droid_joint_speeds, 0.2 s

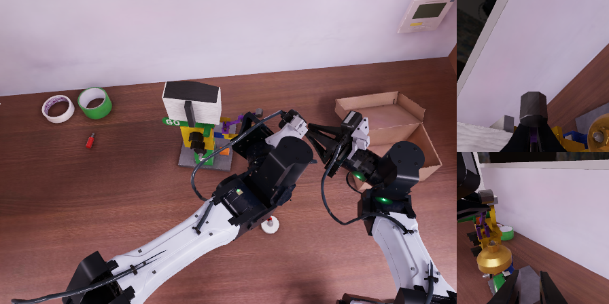R joints -16 73 37 39 -61 2, 359 -192 296, 69 72 2, 72 -69 0, 15. L joints -57 103 87 -8 -60 36, 385 -67 322, 98 9 -20, -11 -57 -81, 5. Camera -1 1 919, 47 -3 -88, -9 -100 -2

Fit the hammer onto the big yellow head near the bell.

[0.00, 0.00, 0.00, 0.00, 0.00, 0.00, 0.84, 0.02, -0.01, -0.14, 0.14, 0.02, 0.02, 1.00]
